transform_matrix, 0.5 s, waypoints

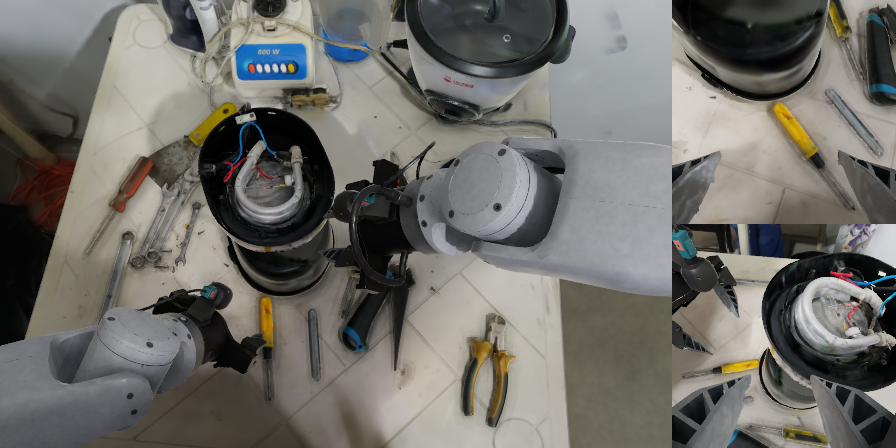R 344 16 267, 11 64 -76, 99 -3 12, 41. L 256 141 108, 41 -19 -89, -42 -91 0, 82. Camera 102 -21 909, 37 4 -93, 12 -99 0
right matrix: -0.052 0.992 0.112 0.344 0.764 -0.033 0.645 0.016 0.643 0.119 -0.756 0.267; gripper: 0.041
left matrix: 0.809 -0.421 0.409 0.256 -0.374 -0.907 -0.192 0.141 0.452 0.002 -0.892 0.108; gripper: 0.082

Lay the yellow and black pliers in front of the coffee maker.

right matrix: -0.544 0.833 -0.105 0.313 0.716 0.526 0.459 -0.090 0.438 0.174 -0.882 0.195; gripper: 0.082
left matrix: 0.871 -0.255 0.421 0.264 -0.228 -0.967 -0.113 0.260 0.436 0.002 -0.900 0.125
